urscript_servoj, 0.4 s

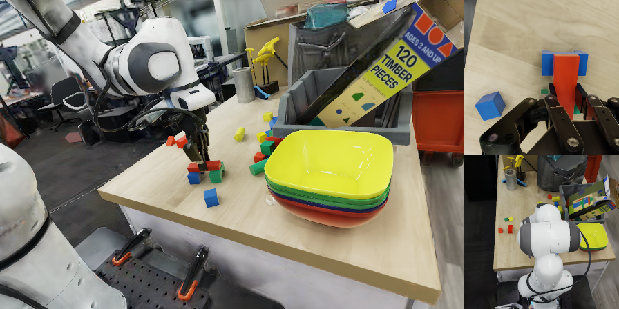R joints 2 -10 -8 -157 -3 148 66, 389 -35 47, 0 0 -100, 94 34 0, 28. Camera -24 -416 356, 72 50 -48, 47 -86 -19
servoj([0.0371, -0.1703, -0.1336, -2.7479, -0.0460, 2.5837, 1.1479])
rq_move(172)

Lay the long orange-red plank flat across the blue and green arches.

servoj([0.0368, -0.1760, -0.1334, -2.7508, -0.0468, 2.5827, 1.1485])
rq_move(123)
